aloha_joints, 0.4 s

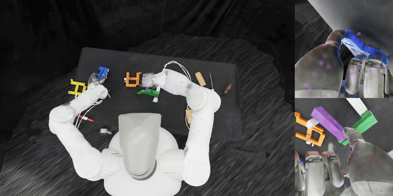R joints 106 -12 -53 74 -106 -23 18, 494 -19 123, 26 -3 -96, -25 -97 -4, 39, tips -48 -72 200, -45 -120 200, -24 -78 98, -3 -82 92, 18 -87 80. L joints 81 -46 -31 73 -23 -46 -26, 586 324 50, 54 -32 -77, 29 94 -19, 51, tips -50 64 199, -50 126 200, -25 75 101, -5 78 96, 15 80 86. Camera 42 -27 1288, 30 1 -96, 2 -100 -1
[1.405, -0.802, -0.549, 1.280, -0.396, -0.802, -0.448, 0.53, -0.050, 0.064, 0.199, -0.050, 0.126, 0.200, -0.025, 0.075, 0.101, -0.005, 0.078, 0.096, 0.015, 0.080, 0.086, 1.852, -0.209, -0.925, 1.294, -1.842, -0.408, 0.317, 0.41, -0.048, -0.072, 0.200, -0.045, -0.120, 0.200, -0.024, -0.078, 0.098, -0.003, -0.082, 0.092, 0.018, -0.087, 0.080]

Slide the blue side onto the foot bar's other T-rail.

[1.422, -0.812, -0.554, 1.298, -0.403, -0.803, -0.460, 0.05, -0.050, 0.064, 0.199, -0.050, 0.126, 0.200, -0.025, 0.075, 0.101, -0.005, 0.078, 0.096, 0.015, 0.081, 0.086, 1.852, -0.209, -0.925, 1.294, -1.842, -0.408, 0.317, 0.44, -0.048, -0.072, 0.200, -0.045, -0.119, 0.200, -0.024, -0.078, 0.098, -0.003, -0.082, 0.092, 0.018, -0.087, 0.080]
